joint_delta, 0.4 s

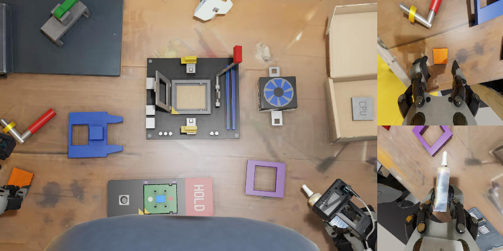R joints 53 -20 -112 -126 -24 6 2, 193 -281 54, 23 40 -89, 75 -65 -10, 32. L joints -15 -3 65 -126 11 28 -18, 220 339 51, 30 -7 -95, -25 -97 0, 55. Camera 197 -6 1036, 16 1 -99, 6 -100 0

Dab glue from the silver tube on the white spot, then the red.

R419580528593338488449468 L500500500500500500500501
